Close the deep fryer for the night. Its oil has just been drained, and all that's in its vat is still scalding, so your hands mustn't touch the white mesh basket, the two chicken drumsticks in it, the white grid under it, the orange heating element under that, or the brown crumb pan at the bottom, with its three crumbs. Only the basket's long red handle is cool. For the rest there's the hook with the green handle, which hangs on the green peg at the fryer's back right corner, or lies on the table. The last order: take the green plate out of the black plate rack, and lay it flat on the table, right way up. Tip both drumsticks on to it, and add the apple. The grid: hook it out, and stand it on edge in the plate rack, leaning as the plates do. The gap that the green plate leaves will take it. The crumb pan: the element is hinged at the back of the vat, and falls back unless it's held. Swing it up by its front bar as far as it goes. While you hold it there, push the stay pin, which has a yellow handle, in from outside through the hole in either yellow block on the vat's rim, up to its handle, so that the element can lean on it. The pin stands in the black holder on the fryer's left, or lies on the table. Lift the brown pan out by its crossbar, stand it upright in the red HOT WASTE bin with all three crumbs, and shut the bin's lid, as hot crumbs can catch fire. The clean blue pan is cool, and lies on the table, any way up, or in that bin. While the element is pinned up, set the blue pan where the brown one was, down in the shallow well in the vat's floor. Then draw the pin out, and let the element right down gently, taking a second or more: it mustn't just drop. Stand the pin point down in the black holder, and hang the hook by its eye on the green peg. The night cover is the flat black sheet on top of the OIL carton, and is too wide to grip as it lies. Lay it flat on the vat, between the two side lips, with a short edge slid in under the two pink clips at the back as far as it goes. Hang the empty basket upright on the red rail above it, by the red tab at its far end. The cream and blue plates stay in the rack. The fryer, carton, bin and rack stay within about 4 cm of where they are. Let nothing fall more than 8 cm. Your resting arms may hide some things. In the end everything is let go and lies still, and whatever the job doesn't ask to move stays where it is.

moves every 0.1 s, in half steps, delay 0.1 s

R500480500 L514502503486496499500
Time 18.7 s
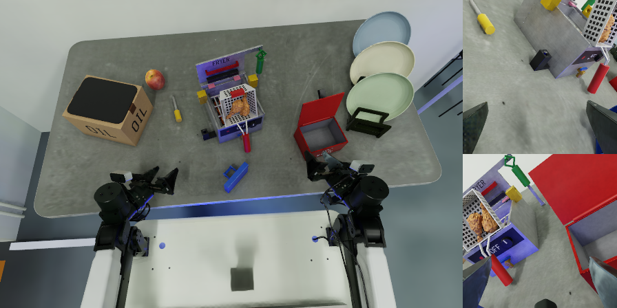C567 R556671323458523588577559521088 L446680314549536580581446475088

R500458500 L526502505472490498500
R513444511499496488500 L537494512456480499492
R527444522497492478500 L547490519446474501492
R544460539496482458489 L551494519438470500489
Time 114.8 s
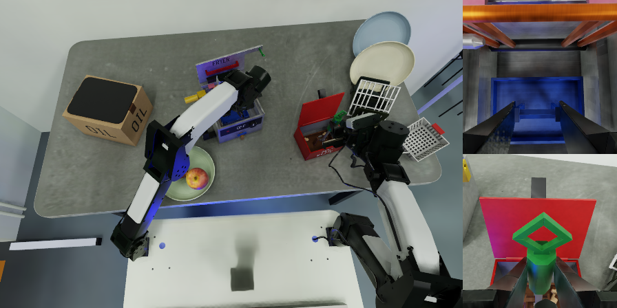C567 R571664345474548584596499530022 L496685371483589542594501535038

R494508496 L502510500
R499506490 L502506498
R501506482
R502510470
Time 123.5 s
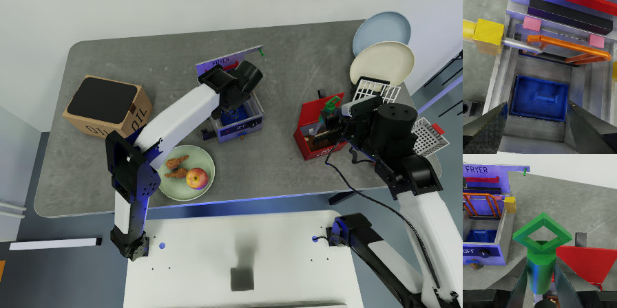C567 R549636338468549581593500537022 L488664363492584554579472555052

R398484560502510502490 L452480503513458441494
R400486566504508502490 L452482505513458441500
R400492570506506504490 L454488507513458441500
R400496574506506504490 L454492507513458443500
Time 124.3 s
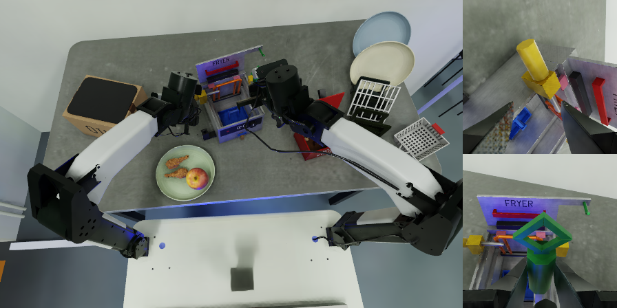C567 R506639363468550580593500537022 L466664363515572568503431572042

R424510562504504502490 L463508508513466453500
R447508545504504502490 L476506507510476465500
R478500527504506502490 L490498505507488480500
R495496516504506500490 L498494504505496490500
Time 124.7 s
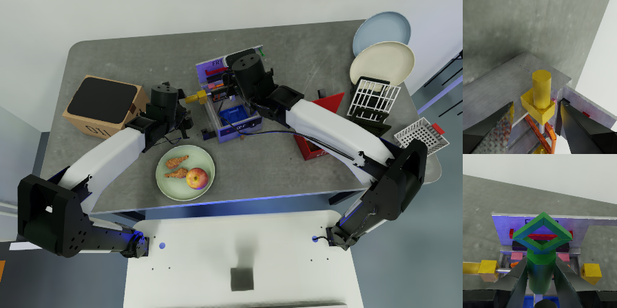C567 R495641371467550580593501538022 L460667363517565574476430567042

R504496508 L502492504
R502498506 L502494502
R502500506 L500496500
R504500506 L502496500
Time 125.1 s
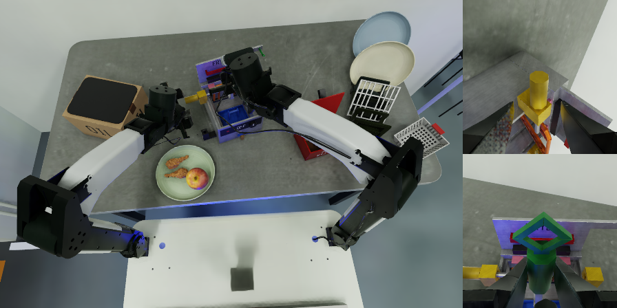C567 R494641372467549581593500537022 L460666363518563575473430566042

R504500506 L502496500
R504500506
R504500506
R504500506
R502498506
R500498504
hold
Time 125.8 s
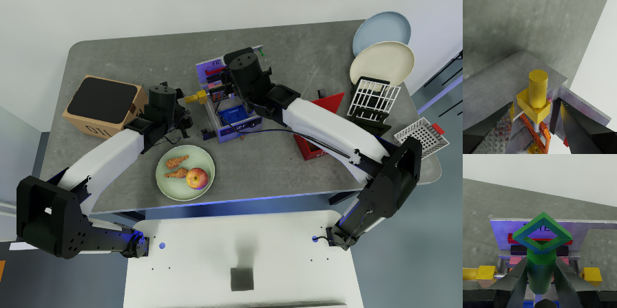C567 R494641373469549582593500536022 L460666363518563575473430566042

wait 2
R500500508 L502506508
R495502514 L503514516
R493504524502500502490 L505522526
R490504529 L506520534
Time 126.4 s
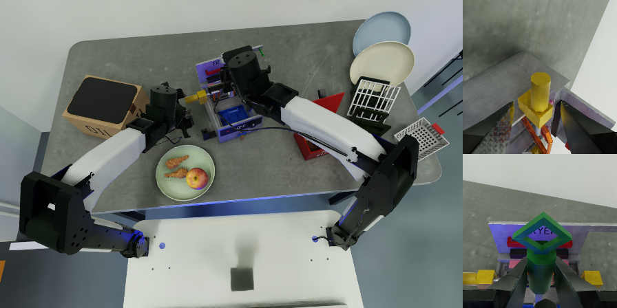C567 R494641375469548582594500535022 L460669366518564575473430566042

R488502531504500502490 L508520537
R488500529 L508520535
R493492522 L506516528
R497484512 L505510522
